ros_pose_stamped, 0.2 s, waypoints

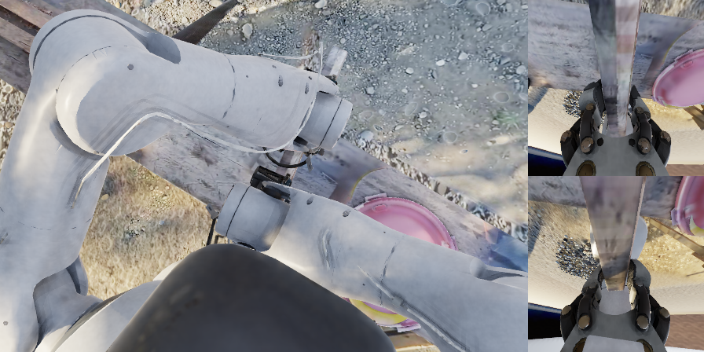R 202 57 202, -11 0 -99, 15 -99 -2, 41. L 419 88 186, 7 5 -100, 14 -99 -4, 41. Camera 190 25 1026, 16 10 -98, 54 -84 0
right_pose: {position: {x: 0.2024, y: 0.0568, z: 0.2019}, orientation: {x: -0.996, y: -0.076, z: 0.053, w: 0.005}}
right_gripper: {position: 0.0409}
left_pose: {position: {x: 0.4187, y: 0.0884, z: 0.1864}, orientation: {x: -0.997, y: -0.068, z: -0.037, w: 0.022}}
left_gripper: {position: 0.0407}

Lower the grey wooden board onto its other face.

right_pose: {position: {x: 0.2020, y: 0.0817, z: 0.1943}, orientation: {x: -0.996, y: -0.074, z: 0.049, w: -0.005}}
right_gripper: {position: 0.0538}
left_pose: {position: {x: 0.4175, y: 0.1109, z: 0.1827}, orientation: {x: -0.995, y: -0.073, z: -0.044, w: -0.057}}
left_gripper: {position: 0.0366}
